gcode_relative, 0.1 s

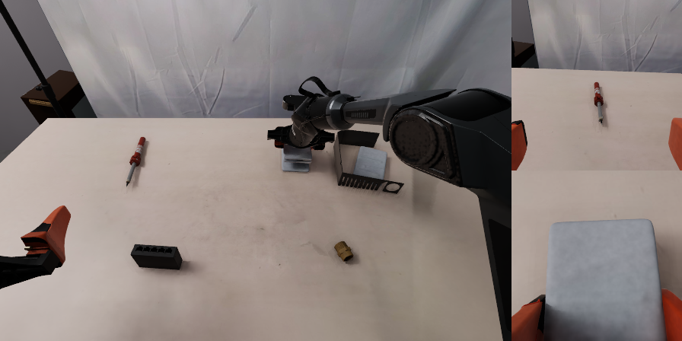R 538 -128 44, 58 -3 -82, -8 -100 -2, 74. L 187 307 201, 99 5 -14, 5 -100 3, 100. Camera -15 -9 493, 71 -1 -71, -1 -100 0

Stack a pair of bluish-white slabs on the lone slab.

T1 G91 G1 X0.1 Y-0.3 Z-2.5 A0.0 B0.0 C0.0 S33.4
